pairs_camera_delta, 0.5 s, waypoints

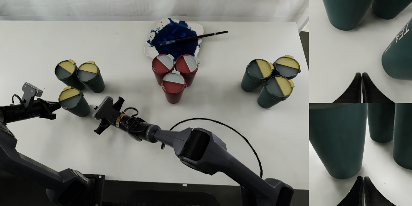R -225 26 884, -76 -30 58, 53 -79 29, 0. L -390 9 887, 54 -15 83, 81 37 -46, 0. Camera 843, -8 -38 -92

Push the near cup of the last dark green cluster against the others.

R: position x=-28 y=+34 z=-8 rotation rx=+0.1 ry=-2.5 rz=-4.0 | L: position x=+53 y=+59 z=-17 rotation rx=-7.3 ry=-1.3 rz=-14.8
